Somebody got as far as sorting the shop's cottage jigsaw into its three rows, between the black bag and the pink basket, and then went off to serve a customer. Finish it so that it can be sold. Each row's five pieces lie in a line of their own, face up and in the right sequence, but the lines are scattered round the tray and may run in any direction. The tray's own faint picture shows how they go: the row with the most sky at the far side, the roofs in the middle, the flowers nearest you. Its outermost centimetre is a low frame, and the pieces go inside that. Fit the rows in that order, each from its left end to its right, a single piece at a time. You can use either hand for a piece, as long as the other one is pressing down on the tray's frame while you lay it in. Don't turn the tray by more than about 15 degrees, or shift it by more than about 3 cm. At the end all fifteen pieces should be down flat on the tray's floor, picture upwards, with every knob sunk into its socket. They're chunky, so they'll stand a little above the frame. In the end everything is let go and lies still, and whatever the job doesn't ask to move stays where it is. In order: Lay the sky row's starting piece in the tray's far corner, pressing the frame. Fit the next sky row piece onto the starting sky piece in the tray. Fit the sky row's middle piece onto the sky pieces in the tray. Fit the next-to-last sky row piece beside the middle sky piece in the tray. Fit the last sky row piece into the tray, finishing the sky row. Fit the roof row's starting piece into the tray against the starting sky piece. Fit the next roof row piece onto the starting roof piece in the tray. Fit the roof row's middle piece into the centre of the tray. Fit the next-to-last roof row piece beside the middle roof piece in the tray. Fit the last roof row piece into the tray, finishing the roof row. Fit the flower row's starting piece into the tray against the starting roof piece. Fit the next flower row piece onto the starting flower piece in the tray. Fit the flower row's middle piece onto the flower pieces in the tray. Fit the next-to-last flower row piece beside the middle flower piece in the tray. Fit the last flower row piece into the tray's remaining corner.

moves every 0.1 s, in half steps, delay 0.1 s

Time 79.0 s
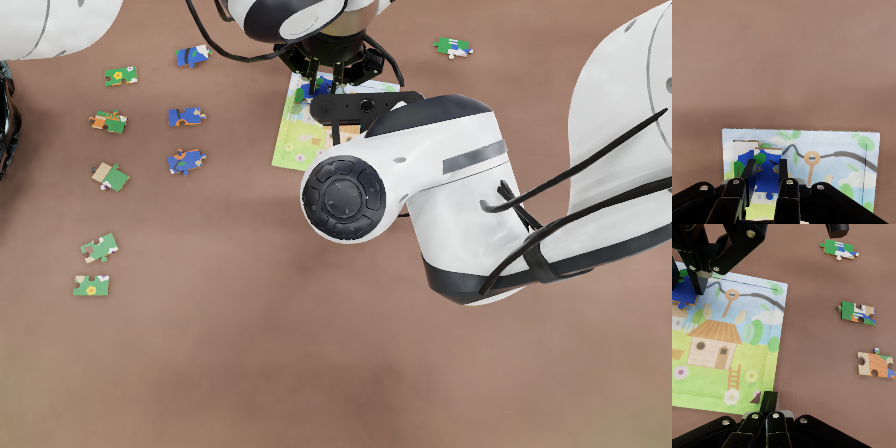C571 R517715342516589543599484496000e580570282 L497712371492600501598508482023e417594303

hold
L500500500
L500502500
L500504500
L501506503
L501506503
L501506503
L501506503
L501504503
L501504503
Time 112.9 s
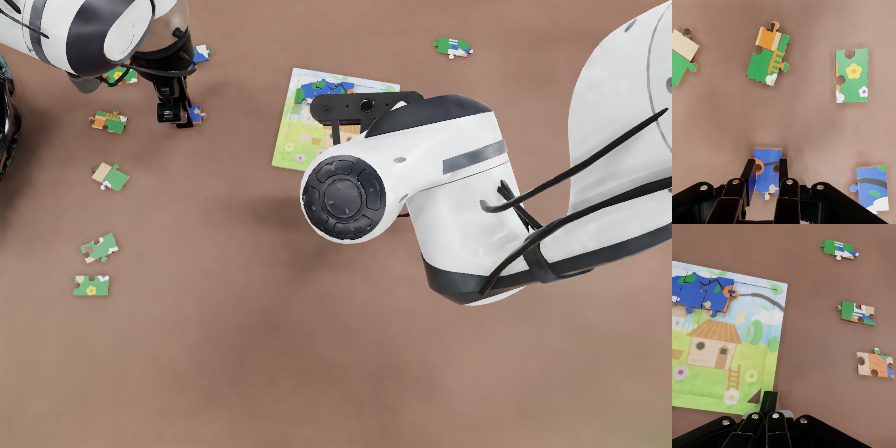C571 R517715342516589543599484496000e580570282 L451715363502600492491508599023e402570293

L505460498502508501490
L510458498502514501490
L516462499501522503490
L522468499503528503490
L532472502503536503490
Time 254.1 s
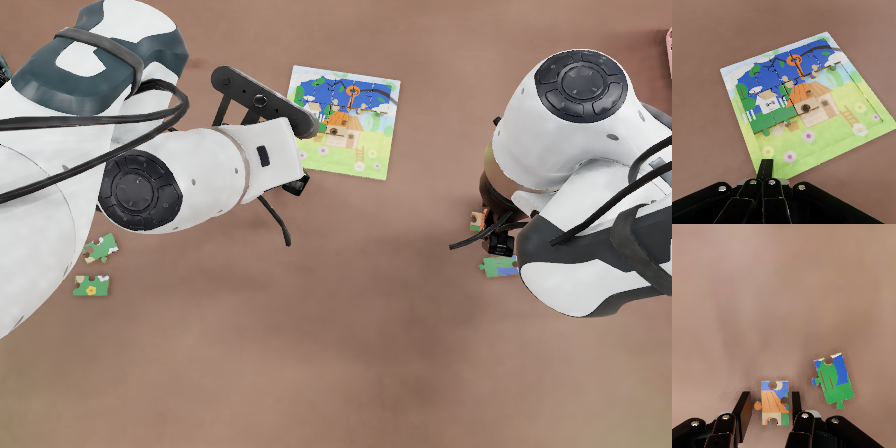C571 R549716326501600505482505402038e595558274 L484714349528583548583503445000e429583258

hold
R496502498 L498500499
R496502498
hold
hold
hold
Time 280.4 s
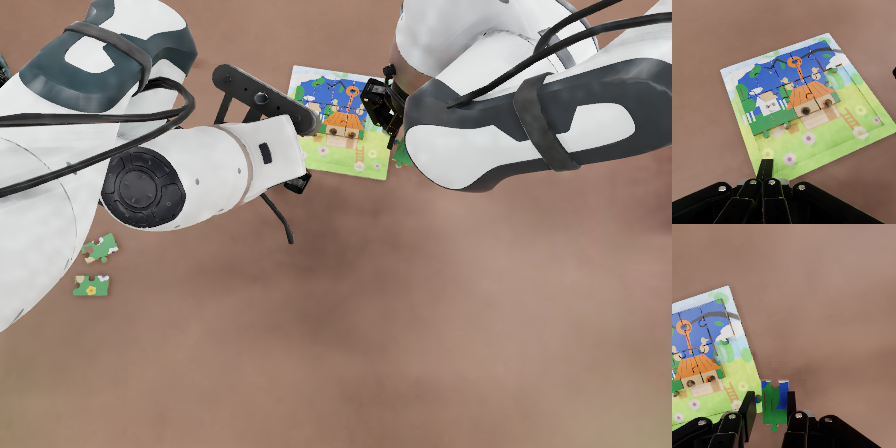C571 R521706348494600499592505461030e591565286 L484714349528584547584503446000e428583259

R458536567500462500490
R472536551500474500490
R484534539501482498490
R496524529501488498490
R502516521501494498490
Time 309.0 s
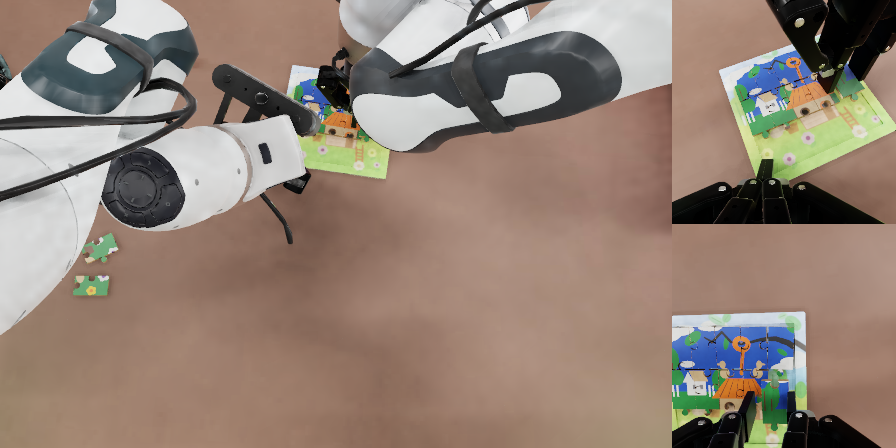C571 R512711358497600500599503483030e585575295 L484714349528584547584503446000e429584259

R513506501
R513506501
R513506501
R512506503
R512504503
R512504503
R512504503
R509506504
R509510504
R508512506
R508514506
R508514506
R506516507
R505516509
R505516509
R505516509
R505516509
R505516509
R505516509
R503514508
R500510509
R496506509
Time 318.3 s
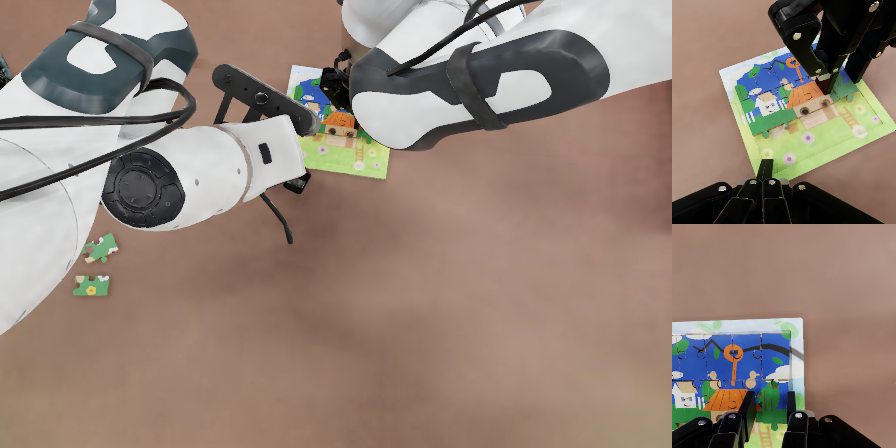C571 R513715360498600498598502483030e584578297 L484714349528584547584503446000e429584259

hold
hold
hold
hold
hold
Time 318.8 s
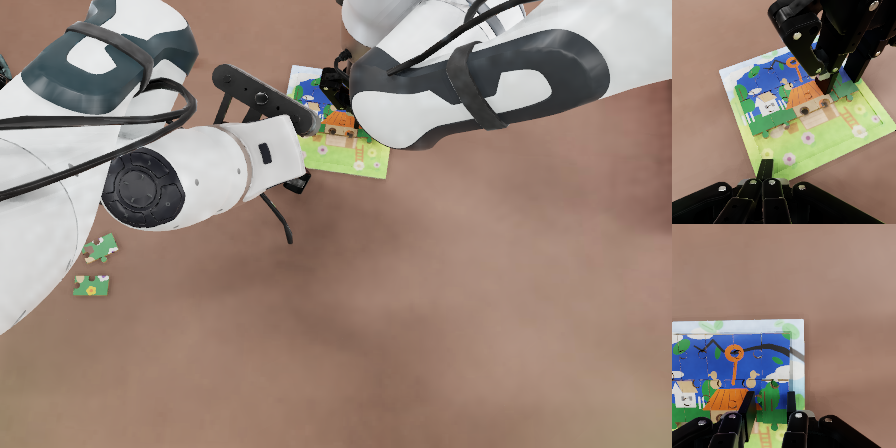C571 R513715360498600499599502484030e584578297 L484714349528584547584503446000e429584259

hold
hold
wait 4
R500498500500500500514
R500498500500500500508
R500498500500500500508
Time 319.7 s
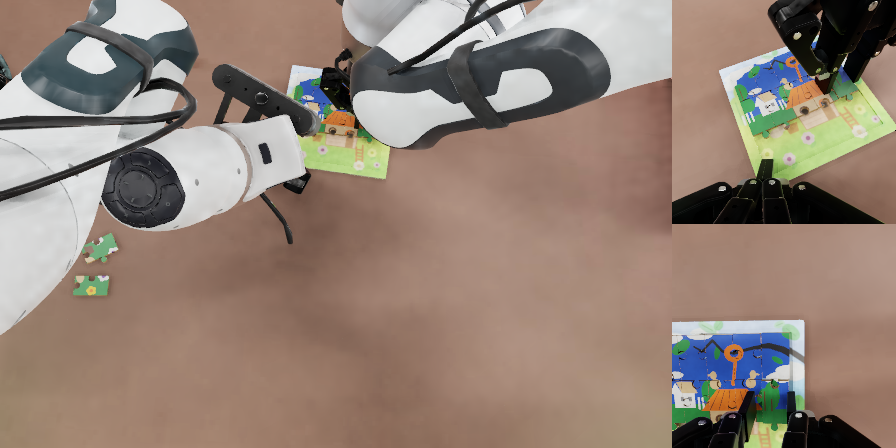C571 R513715360498600498599502484035e584578297 L484714349528584547584503446000e429584259

hold
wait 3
R501492498 L500494500
R501486498 L500486500
R501476498 L500476500
R503466497 L500464500
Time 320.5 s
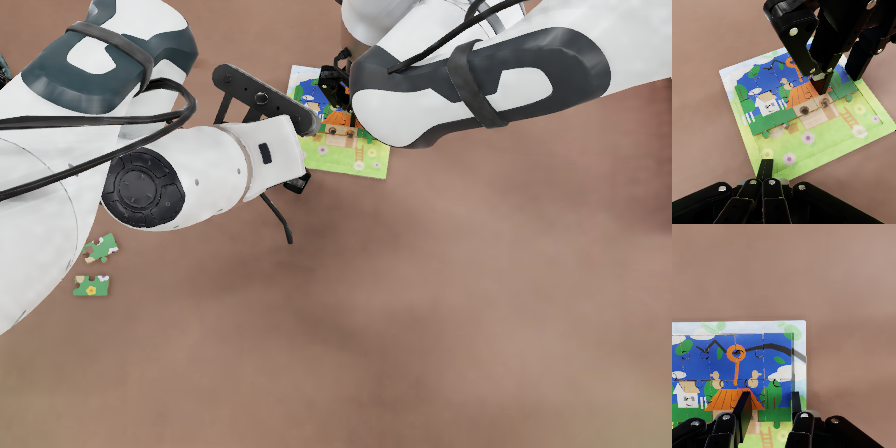C571 R512715360497600499599502485038e584578297 L484714349528584548584503446000e428583259

R506462496 L501452498
R507458494 L503440497
R510448493496504500500 L506432496
R510440493492508503500 L508428497497504497500
R511440496485518509500 L503424497494492493500
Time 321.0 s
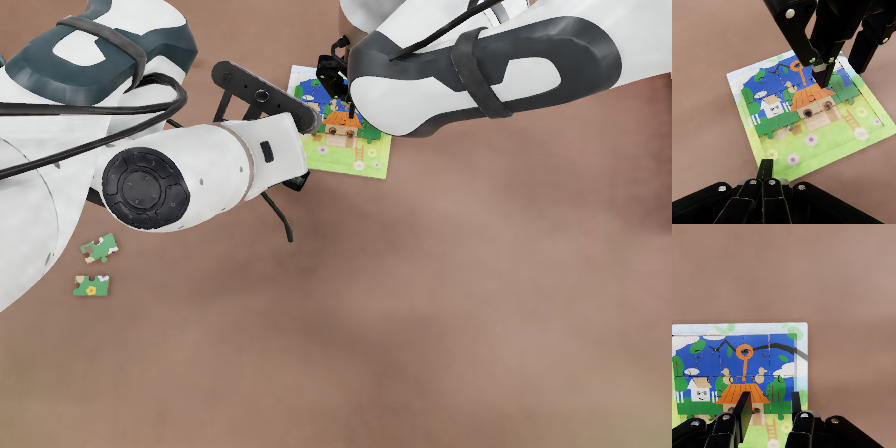C571 R512709361497600499599502484038e586576296 L483711349525584549585506447000e425579260

R510444498478526514500 L502422496491482491500
R513454501475528517500 L494422493485466489500
R513462506472530518500 L492422490483454485500
R513470510472530518500 L482424483478440481500
R510474511472530518500 L472432479477432478500
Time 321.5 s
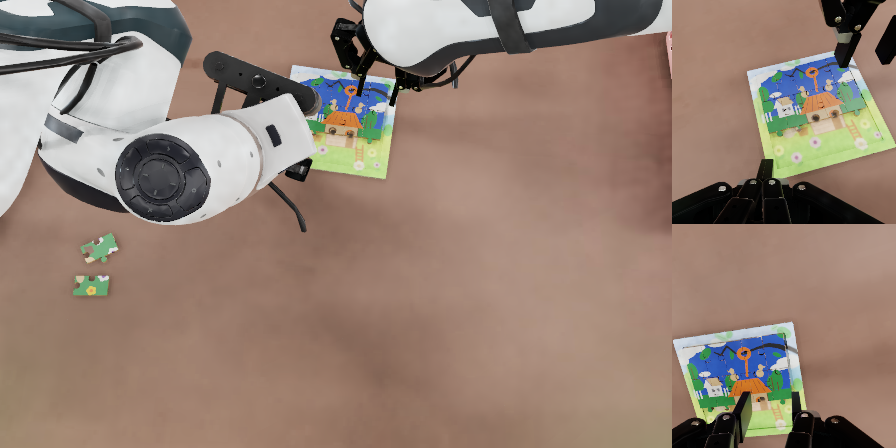C571 R514701364488599488595507468038e592573297 L481705347516586548593503463000e415569265

R509480515473530521500 L463442470477426478500
R505484518473530521500 L456450467477422478500
R503492521471530520500 L450454461479422479500
R503496523471532520500 L446456460479422479500
R500504524470532522500 L439456455480420477500
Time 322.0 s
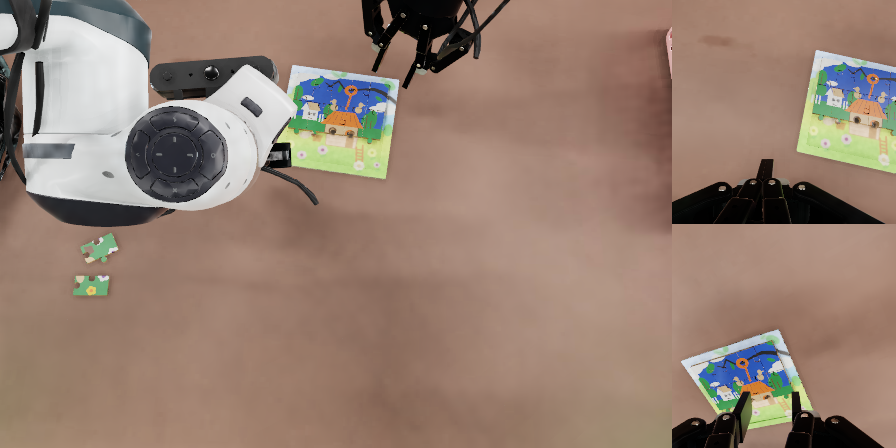C571 R519698368475594477586510449038e598574302 L471701340501592539599495510000e403560266

R498510523472532522500 L435456450480420477500
R497520521475528521500 L430458446480420477500
R494526517476524518500 L430458441481420478500
R492534512480520515500 L431460440481418478500
R488540508483516512500 L431462440481418478500
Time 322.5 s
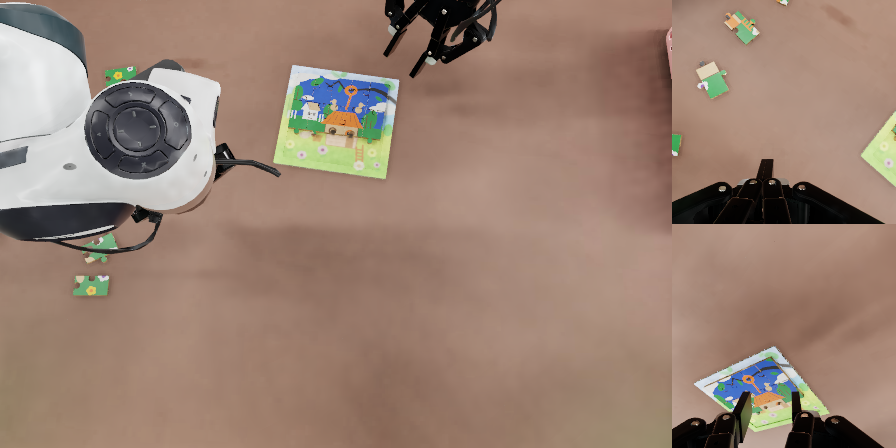C571 R522701374461587470574510433038e602579308 L455701328491597524582494557000e392555266

R485542504489510510500 L431466444481418478500
R484540501492506507500 L434470448482418476500
R482526501495504506500 L439476450482416476500
R482512501497504507500 L444480454480416476500
R482502501499504506500 L452484460483424479500
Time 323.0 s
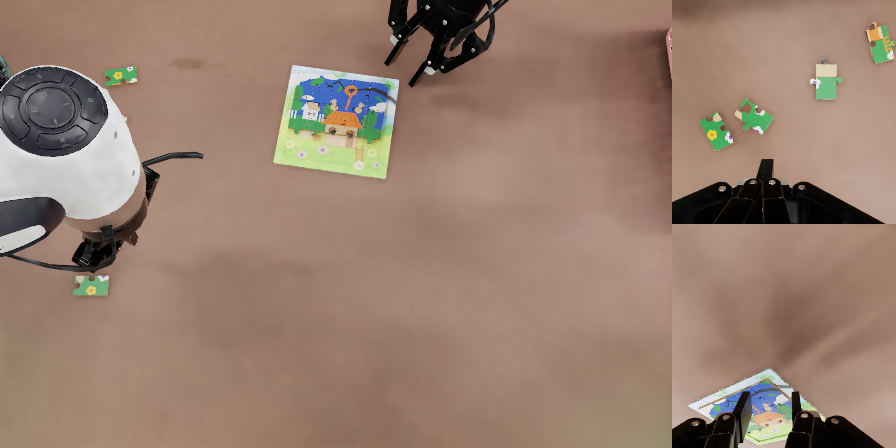C571 R523708375458584467571508430038e603585312 L438702315489599506543500590000e379550266

R485498500499504506500 L459488470485432480500
R485496500499504506500 L472492480491442481500
R487498499497504505500 L481498489494450480500
R487498499498504504500 L492504498499462482500
R487500499498504504500 L499508506500470485500
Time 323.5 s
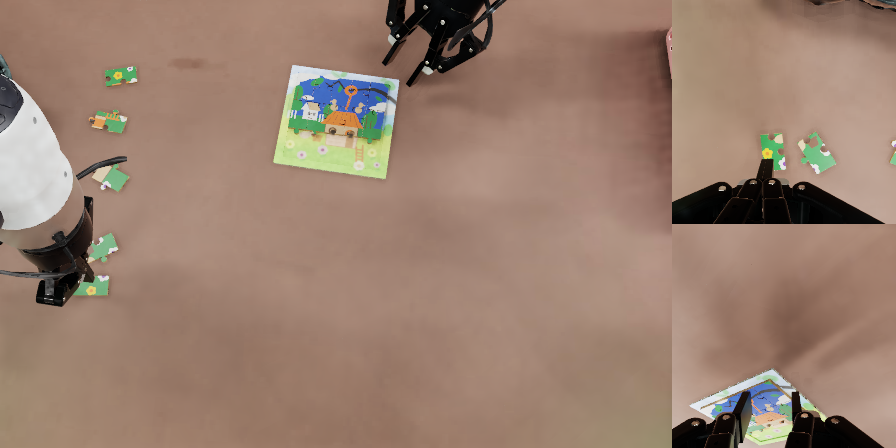C571 R522708375457584467571509430038e603585313 L426706304493599492510509599000e371549267

R488500497498504504500 L509506513504478486500
R488500497498504504500 L517506521506486487500
R488500497498504504500 L524500529507492490500
R488500497498504504500 L525496536509496491500
R488500497498504504500 L528490539510496493500
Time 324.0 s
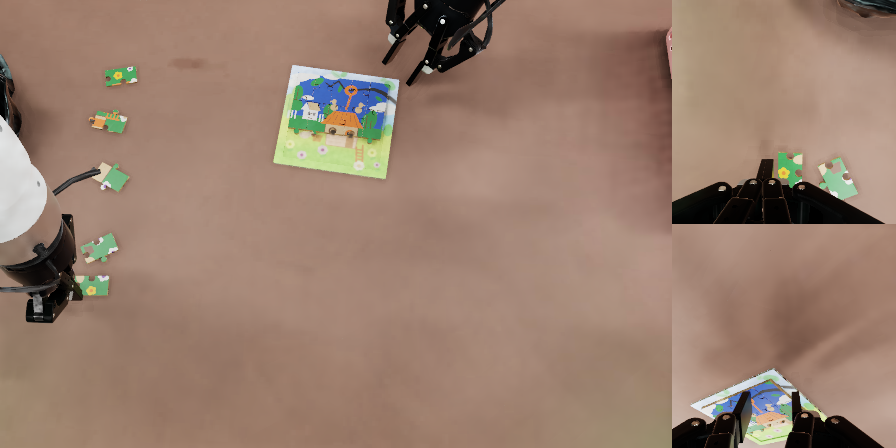C571 R522708375457584467571509430038e603585313 L423710300497599488501512599000e371549268

R490500498 L528488539510496492500
R493502497 L530486540509496491500
R496504498 L530486540509496491500
R498504499 L528486539509496491500
R498504499 L528486539508496493500
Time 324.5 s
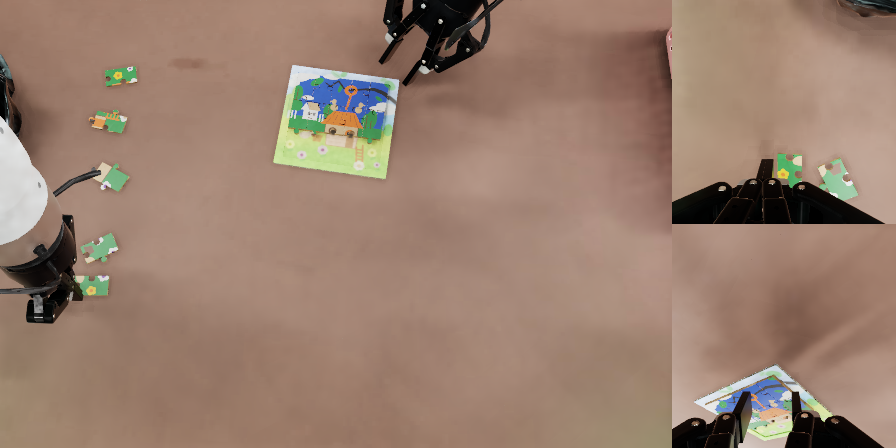C571 R521708375455583466570509429038e603585313 L423710300497599489501511599000e372549267

L529486538508496493500
L529486538508496493500
L529486538508496493500
L529486538508496493500
L528486539508496493500
L526488534508496493500
R504502500 L520490524506498496500
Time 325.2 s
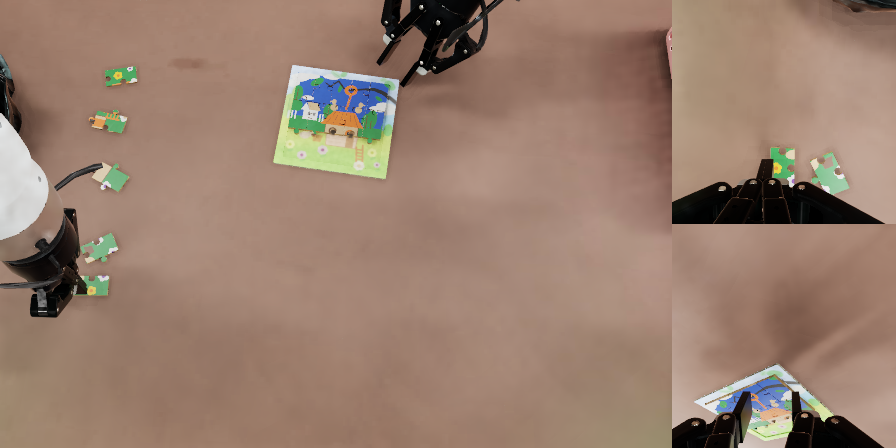C571 R520708375455583467570509429038e602586313 L424710303499600490500510600000e372549268

R504500500 L514494517
L511494514
L510494516
L510494516
L510494516
L510494516
L510494516
L509496513
L505498509
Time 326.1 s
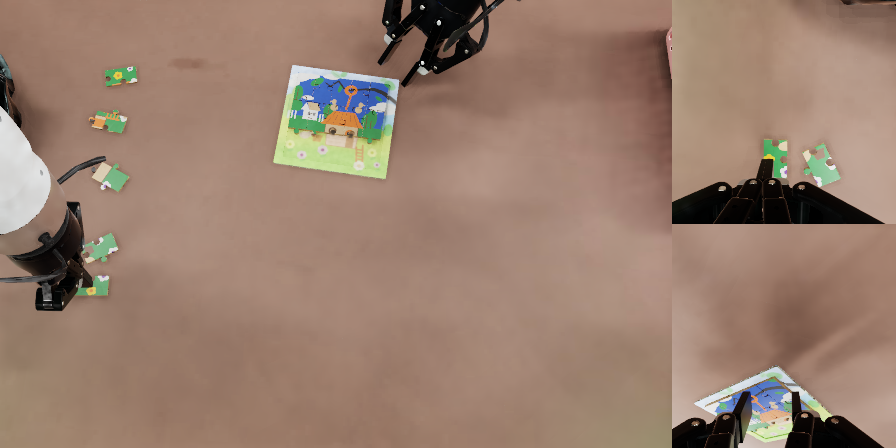C571 R521708375455583467570509429038e602586313 L426709304500600491500509600000e372549268

L502500505
hold
hold
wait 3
R501506498500500500462 L499508502500500500535
R501514498500500500462 L497514501500500500535
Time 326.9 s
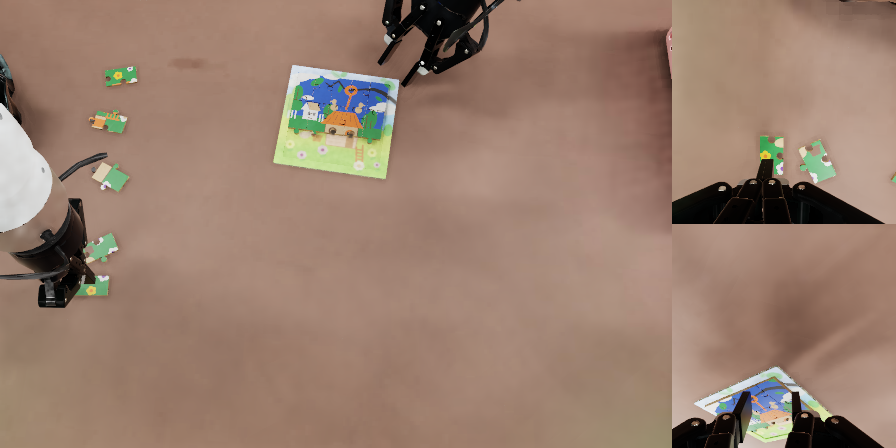C571 R521708375455583467570509429037e602586313 L427709305501600492500508600001e373549268

R501522498500500500463 L496520500500500500533
R501528498500500500479 L495524497500502500520
R498530499499500502495 L495528497498502499506
R497528501 L497528497
R497522503 L499520497
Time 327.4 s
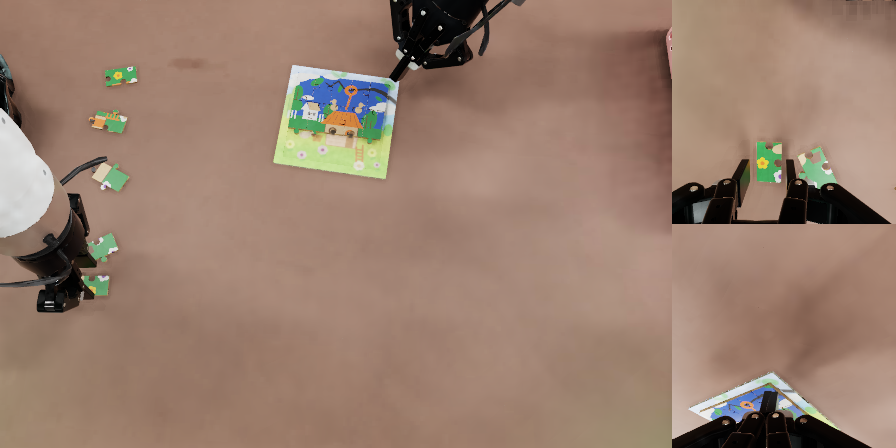C571 R521711374455583467570509429000e602586313 L426712305501600493499507600035e378550267

R496518505 L501516498
R496514505 L503514497
R495512506 L504512495
R493512506 L504512495
R493512506 L503508495
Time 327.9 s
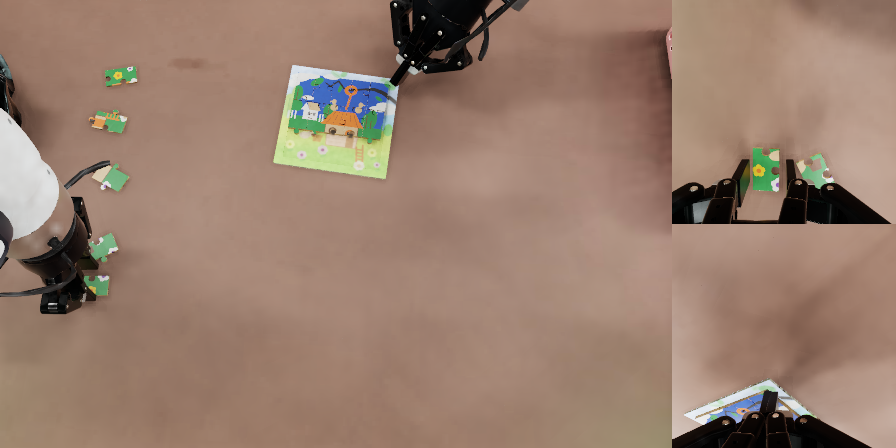C571 R521712374455583467570509429000e602587314 L426715305500600493499507600035e384551266

R493512506 L502506496
R493512506 L502504496
R493512506 L502502496
R493512506 L502502496
R493508506 L500502496
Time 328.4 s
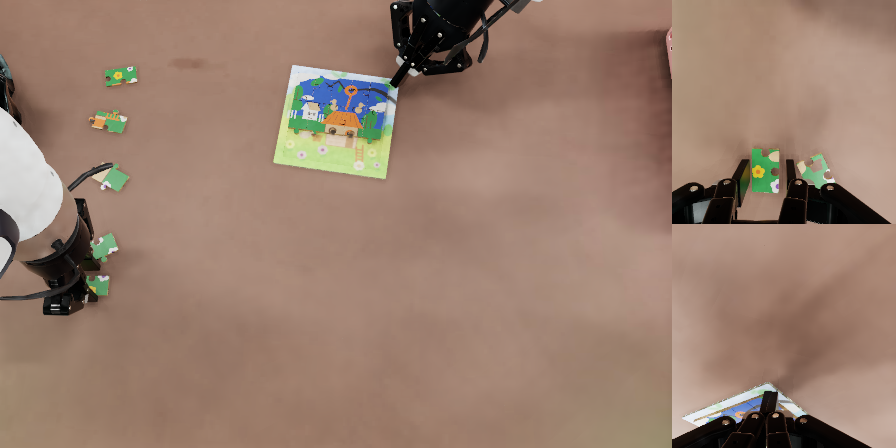C571 R521714374455583467570509429000e602588314 L426715305499600493499507600035e386552266

R493504506 L500502496
R493502506 L500502496
R493500506 L500502496
R494500504 L500502496
R494502504
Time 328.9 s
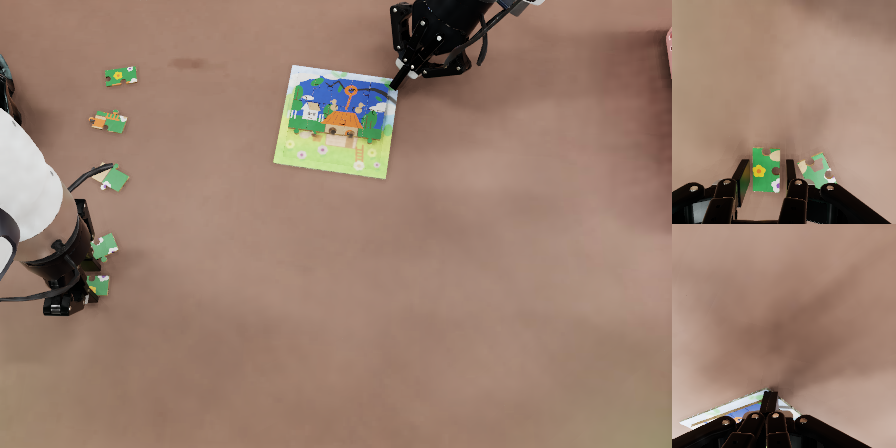C571 R521715374455583467570509429000e602588314 L426716305500600493500507600035e386552266

R496502505
R496502505
R496502505
R496502505
R496502505
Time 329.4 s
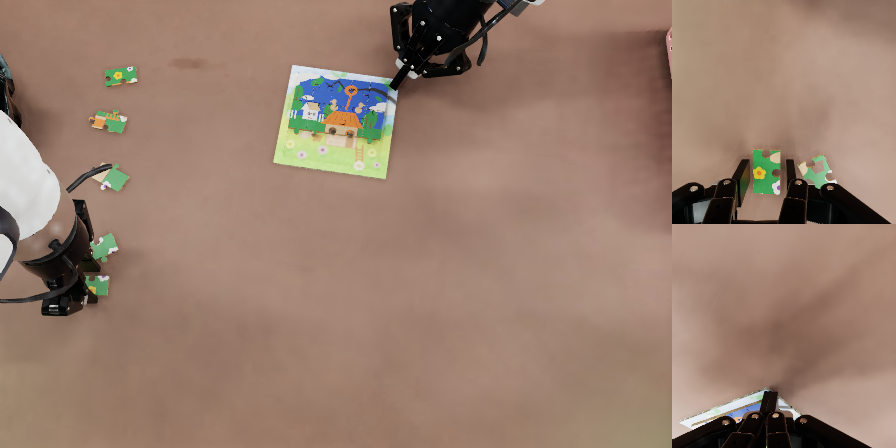C571 R521715374455583467570509429000e602588314 L426716305501600492500508600035e386552266

R496502505
R497502503
R497502501
hold
hold
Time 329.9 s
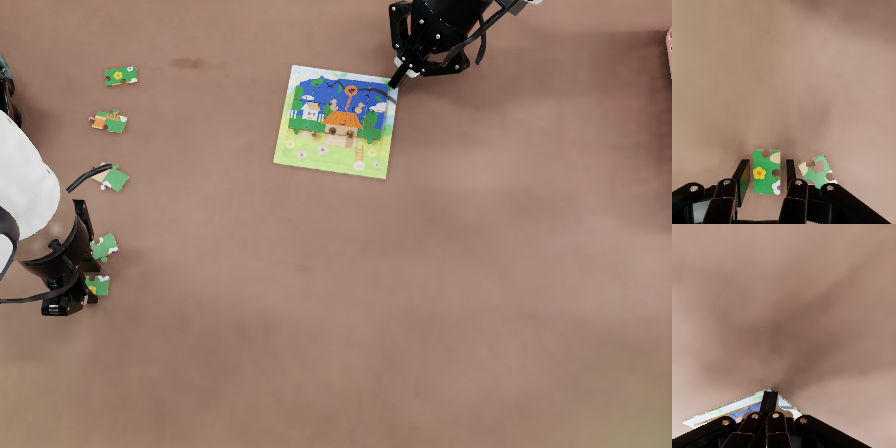C571 R521715374455583467570510429000e602589315 L426716305501600492500508600035e386552266

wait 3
R501504498
R501504498
R501504498
R501504498
R501504498
R501504498
R501504498
R501504498
R501504498
R501504498
R501504498
R501504498
R501504498
R501504498
R501504498
R501504498
R501504498
R501504498 L501498498
R502502496
R502502496 L501498498
R502502496 L500498500
R502502496
R502502496
R502502496
hold
R502502496
R502502496
R502502496
R502502496
R502502496
R502502496
R502502496
R502502496
R502502496
R502502496
R502502496
R502502496 L500500500500500500480
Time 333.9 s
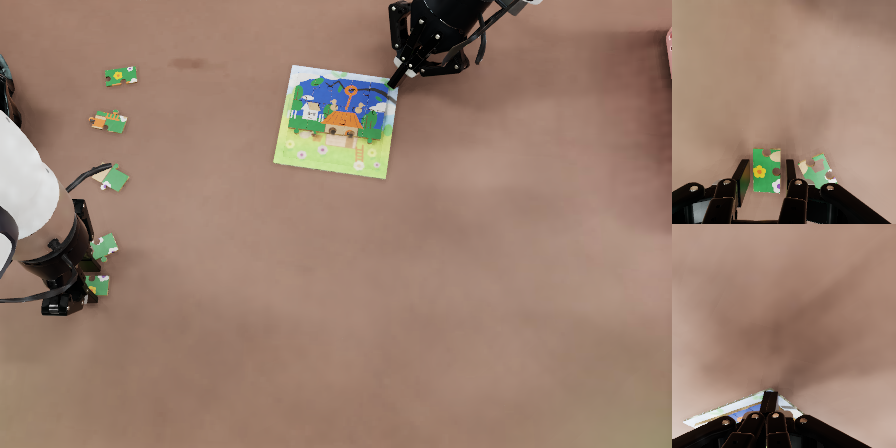C571 R521715374454582467570510429000e602589315 L426716305501600492500508600035e386552266

R502502496 L500500500502500501480
L500500500502500501482
R502502496 L500500500500500500493
R502502496 L500500500500500500493
R502502496 L500500500500500500493
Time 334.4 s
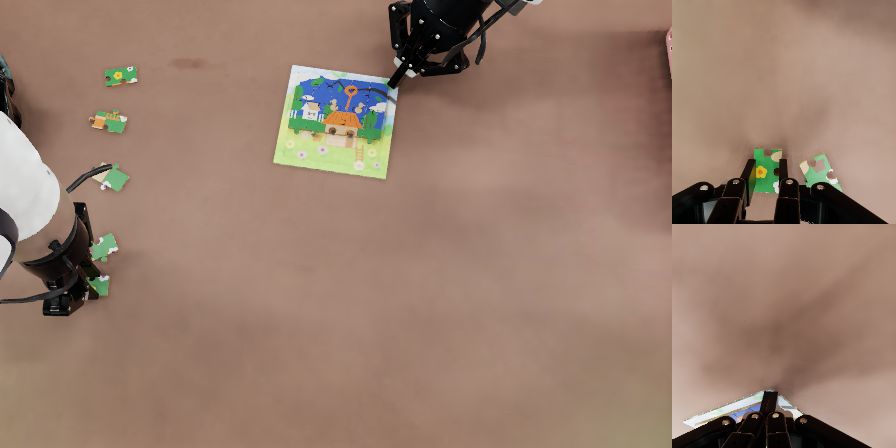C571 R521715374454582467570510429000e602589315 L426716305501600492500508600023e385552266

R502502496
R502502496
hold
R502502496
R502502496
R502502496
R502502496
R502502496
R502502496 L500496500
R502502496 L500494500
R502502496 L500488500
R502502496 L500482500
R502502496 L503474499498502499490
R502502496 L506468501
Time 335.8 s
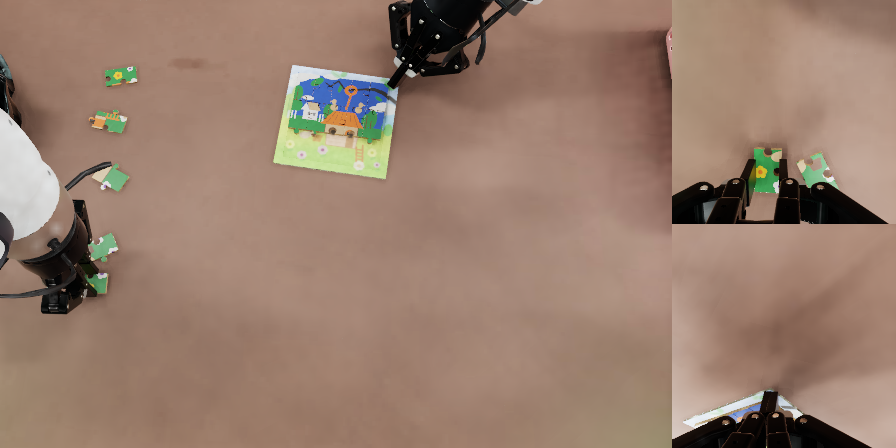C571 R521715374454582467570510429000e602589315 L426714306500600493501507600023e383551266

R502502496 L515468505499508497490
R502502496 L522470510499512497490
R502502496 L531476519499520497490
R502502496 L538480528500528500490
R502502496 L551484543500538500490
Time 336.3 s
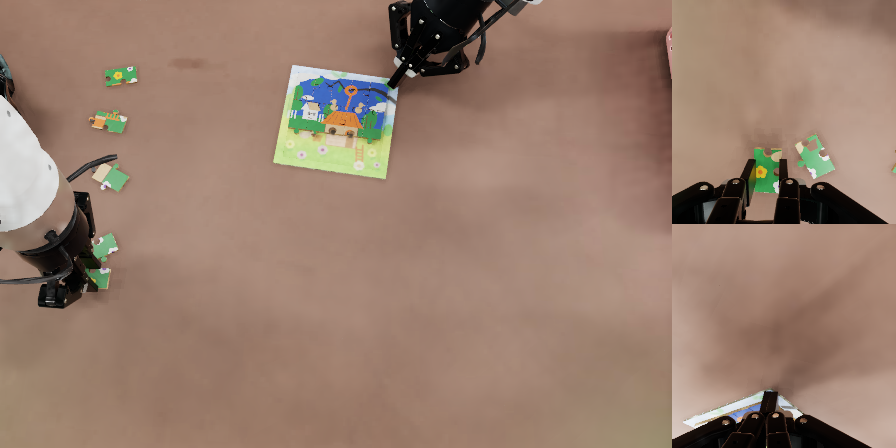C571 R521715374454582467570510429000e602589315 L428709306501600492508508599023e376550267

R502502496 L561488554501548503490
R502502496 L571494566503556503490
R502502496 L578502574502560505490
R502502496 L587512580504566506490
R502502496 L592518582503570508490
